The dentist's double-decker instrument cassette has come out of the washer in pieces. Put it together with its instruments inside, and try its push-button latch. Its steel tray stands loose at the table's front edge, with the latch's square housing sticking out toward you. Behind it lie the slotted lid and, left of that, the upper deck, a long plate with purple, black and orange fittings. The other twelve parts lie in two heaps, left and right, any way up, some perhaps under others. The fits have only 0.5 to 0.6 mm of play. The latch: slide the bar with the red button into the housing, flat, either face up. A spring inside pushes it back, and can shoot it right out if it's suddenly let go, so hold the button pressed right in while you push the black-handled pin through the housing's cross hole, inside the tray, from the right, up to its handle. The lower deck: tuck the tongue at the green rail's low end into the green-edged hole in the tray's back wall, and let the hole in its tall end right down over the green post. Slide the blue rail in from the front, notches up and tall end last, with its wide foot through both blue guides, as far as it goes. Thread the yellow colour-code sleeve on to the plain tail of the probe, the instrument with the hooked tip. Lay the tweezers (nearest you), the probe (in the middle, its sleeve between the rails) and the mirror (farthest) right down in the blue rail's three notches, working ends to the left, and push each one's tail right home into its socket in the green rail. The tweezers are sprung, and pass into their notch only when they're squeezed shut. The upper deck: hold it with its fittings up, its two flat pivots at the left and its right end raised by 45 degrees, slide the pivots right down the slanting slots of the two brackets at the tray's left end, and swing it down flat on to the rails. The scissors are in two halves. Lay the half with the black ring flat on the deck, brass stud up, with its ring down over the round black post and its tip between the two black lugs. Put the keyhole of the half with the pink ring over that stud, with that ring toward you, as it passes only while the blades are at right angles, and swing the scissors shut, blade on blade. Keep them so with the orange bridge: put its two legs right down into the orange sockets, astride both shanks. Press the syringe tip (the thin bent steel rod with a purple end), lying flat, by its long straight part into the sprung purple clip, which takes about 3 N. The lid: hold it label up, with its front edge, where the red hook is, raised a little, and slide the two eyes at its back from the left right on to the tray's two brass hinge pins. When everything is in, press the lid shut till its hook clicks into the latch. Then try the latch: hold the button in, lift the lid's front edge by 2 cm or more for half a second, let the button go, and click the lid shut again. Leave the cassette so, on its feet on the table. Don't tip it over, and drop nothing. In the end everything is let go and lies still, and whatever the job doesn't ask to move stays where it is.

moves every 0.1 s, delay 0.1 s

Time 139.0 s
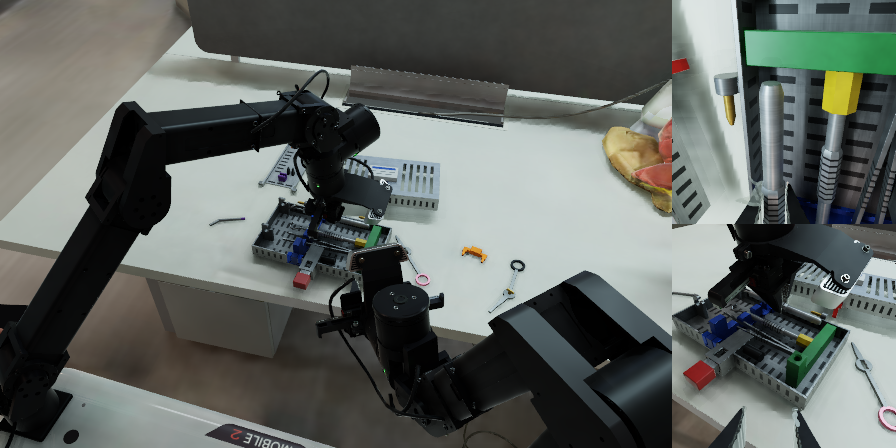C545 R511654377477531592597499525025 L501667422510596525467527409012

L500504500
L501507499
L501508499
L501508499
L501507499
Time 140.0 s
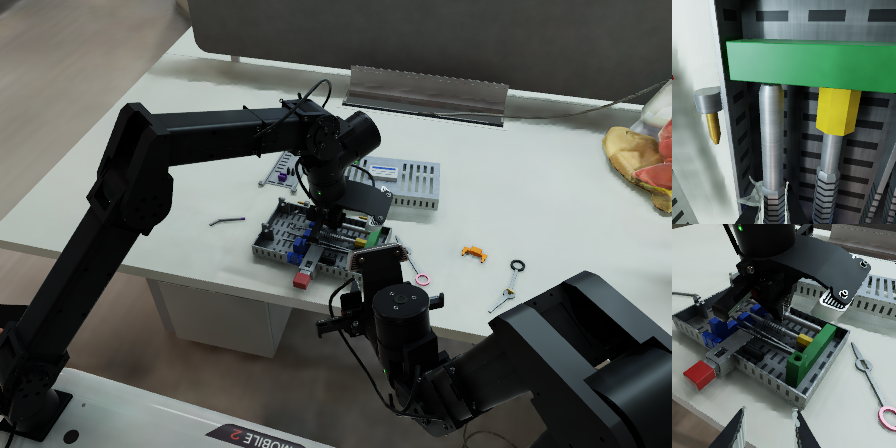C545 R511654377477531592597499525025 L501670422511596524467526409012

L506502498
L508502497
L510502496
L510502497
L507501498
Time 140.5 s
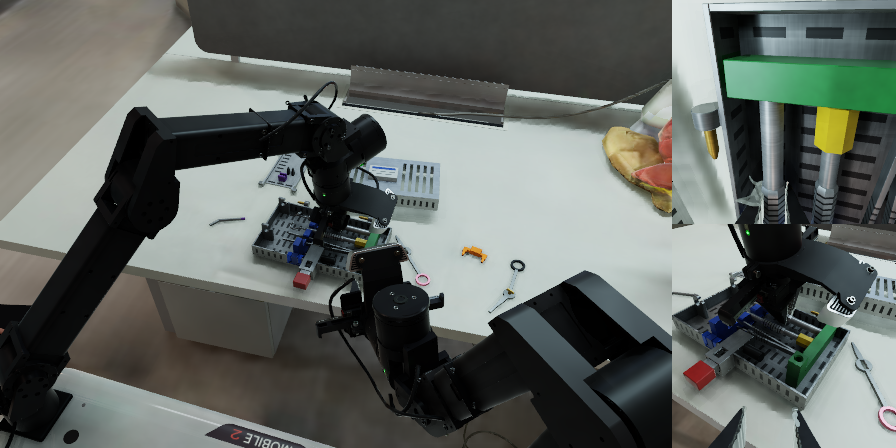C545 R511654377477531592597499525025 L503671421510597524467526409012

L504500499
L503500499
L503500499
L503500499
L502500499
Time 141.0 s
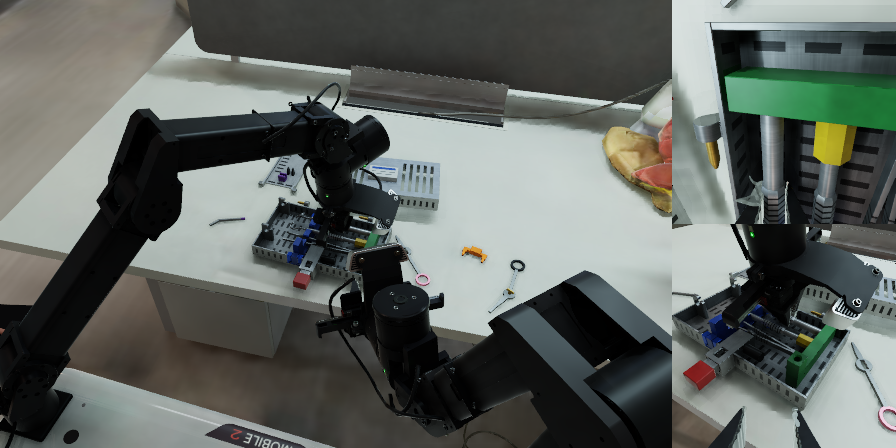C545 R511654377477531592597499525025 L504671421510597524467526409012

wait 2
L501500500501500500514
L501500500501500500507
hold
L497501500
L496501501
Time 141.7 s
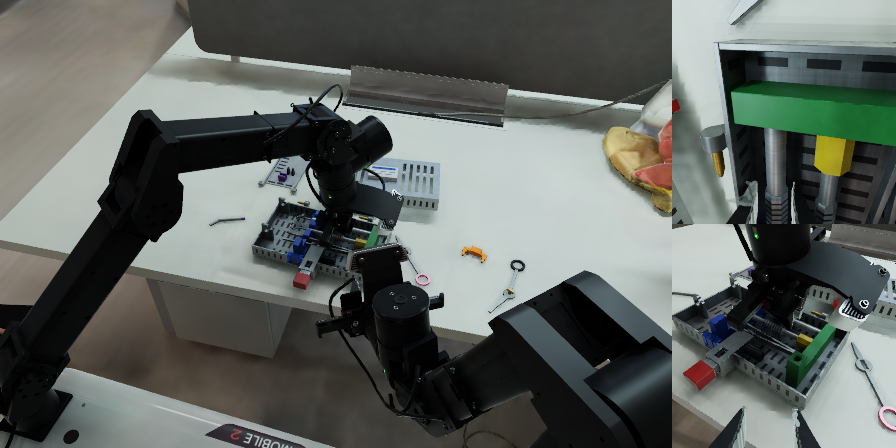C545 R511654377477531592597499525025 L505671421511596525467527410019

L496501501
L497501500
R475500509504498501500 L497491497
R451501518507497502500 L497481495
R438498523511497505500 L492470504500490496511
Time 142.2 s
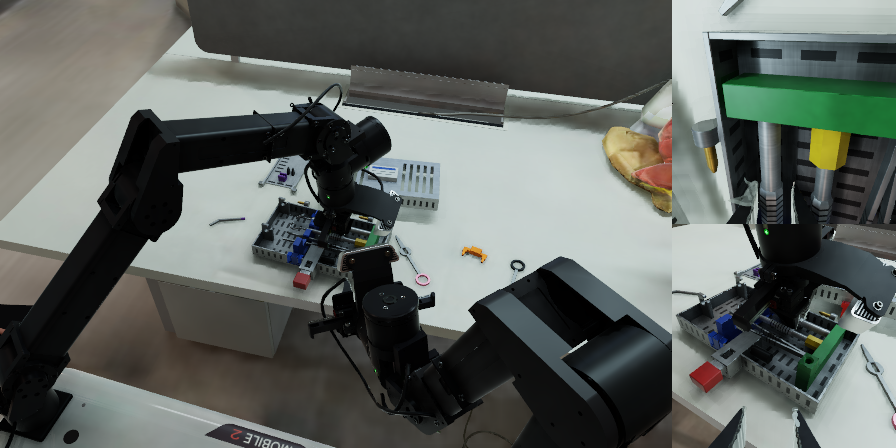C545 R505656379475530592596498527025 L504670420510597524467526409019

R441495524512500506500 L487465515501481492511
R465495514508501504500 L481474530501469488518
R489494506504501502500 L477484542500461485512
R503496502 L477490546500458483518
R502498502 L480490546501458481512
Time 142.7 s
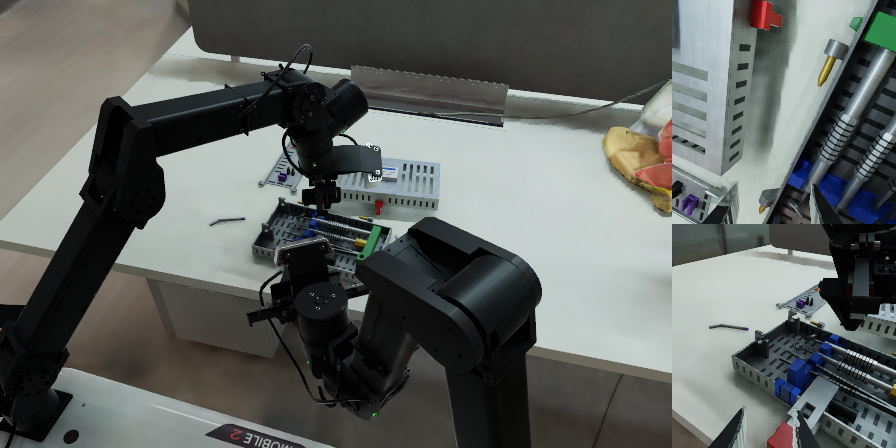C545 R486655386471518594596499530025 L496660432512595529509528405042

R501498501 L481492546501458480518
R501498501 L482494547501458480513
L481502548501458480519
L480513547501459480513
L480516547501459479507
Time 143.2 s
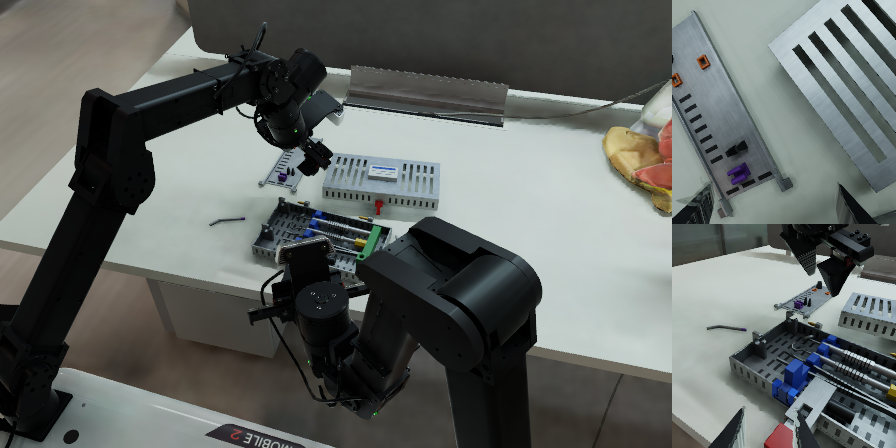C545 R487655386472518594596499529025 L485659453515590540572518433071

L480515549502459478500
L488508531502474485500
L498501514502489493500
L505497503501498498500
L505497501
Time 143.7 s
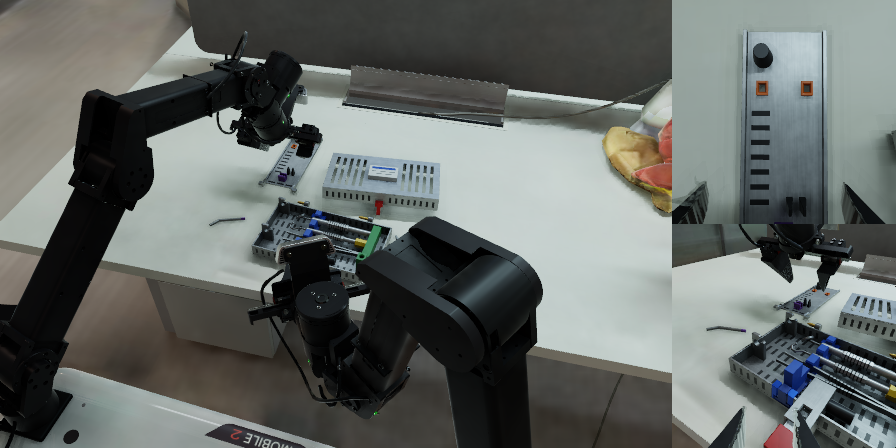C545 R487655386472518594596500529025 L478664467515587547595500470074

hold
hold
hold
hold
hold
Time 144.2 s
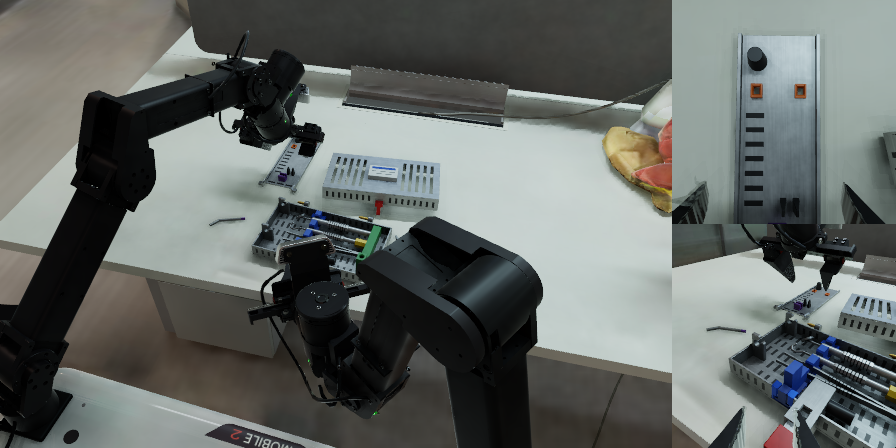C545 R487655386472518594596500529025 L479664467515587547595500470074

hold
hold
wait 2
L501508505
L503514508
L503517508
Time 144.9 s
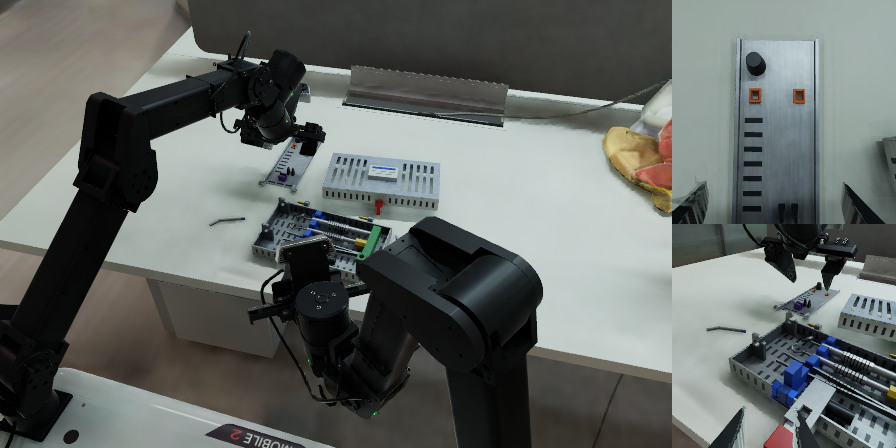C545 R487655386472518594596500529025 L479665468515587548595500470074

L501510506
L500506507
L500505507
L500507506
L500507505
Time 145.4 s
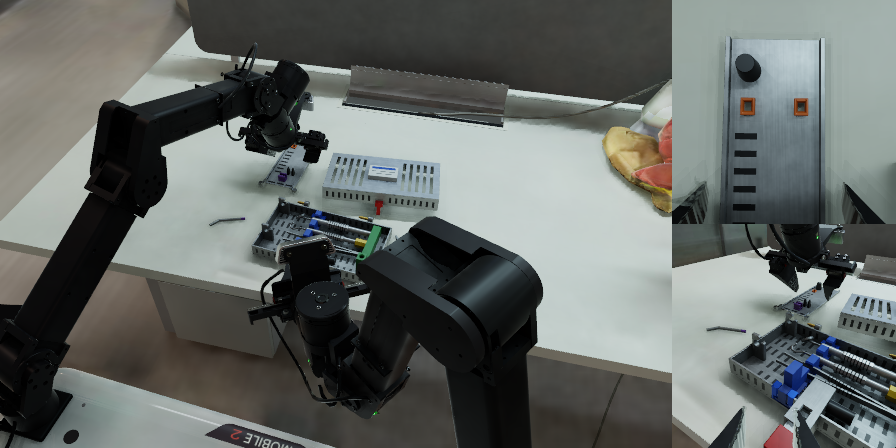C545 R487655386472518594596500529025 L480670471515587547595500470074

L500503504
L500503505
L501504505
L500505503
L499503502
